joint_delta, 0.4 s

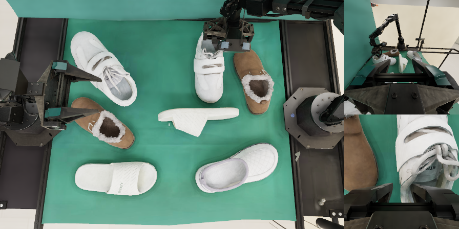R joints -42 19 14 10 64 -136, 234 -159 56, -19 2 -98, 3 100 2, 30. L joints 0 -56 73 -3 -13 0, 0 186 275, -1 -100 -6, -100 1 4, 69. Camera -149 10 767, 21 0 -98, 1 -100 0

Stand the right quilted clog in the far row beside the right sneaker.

R497458450491589519501
